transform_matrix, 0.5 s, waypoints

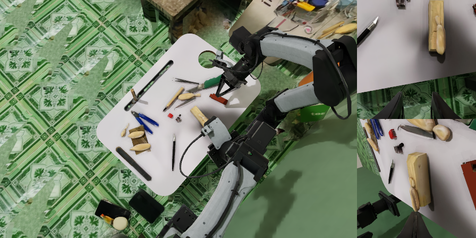R 196 -188 84, 11 80 -59, -22 -56 -80, 0. L 94 -35 131, 43 -13 -89, -16 -98 6, 28. Camera 104 130 878, 17 -19 -97, -75 -67 0
right matrix: 0.969 -0.221 0.105 0.196 -0.215 -0.559 0.801 -0.188 -0.118 -0.799 -0.590 0.084; gripper: 0.000
left matrix: 0.887 -0.165 0.432 0.094 -0.121 -0.985 -0.127 -0.035 0.446 0.060 -0.893 0.131; gripper: 0.028

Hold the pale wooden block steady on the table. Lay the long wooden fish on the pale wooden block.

right matrix: 0.983 -0.143 0.111 0.198 -0.173 -0.567 0.805 -0.205 -0.052 -0.811 -0.582 0.093
left matrix: 0.887 -0.163 0.432 0.093 -0.121 -0.985 -0.122 -0.025 0.445 0.056 -0.894 0.131
